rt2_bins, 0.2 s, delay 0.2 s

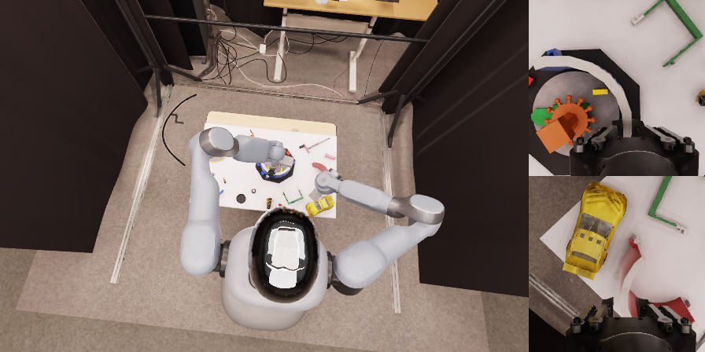R 408 -250 111, 27 -21 -94, 63 78 0, 30. L 457 30 60, 0 -1 -100, -99 16 0, 12. Camera -1 42 1400, 31 2 -95, 10 -99 1

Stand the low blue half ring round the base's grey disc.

0 128 128 128 128 128 128 180 128 128 125 128 128 128 255
